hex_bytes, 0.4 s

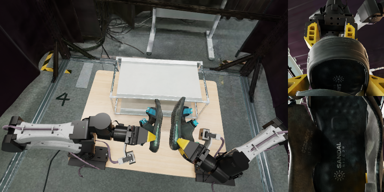R 139 597 183, -80 -19 56, 1 94 33, 58. L 43 607 197, 99 3 -13, 1 96 28, 64. Camera 904, 2 85 53, 100 -3 0

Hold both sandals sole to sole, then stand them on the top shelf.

79F7D88477E87E2823CF27DD7F087A7E47E9879BDA
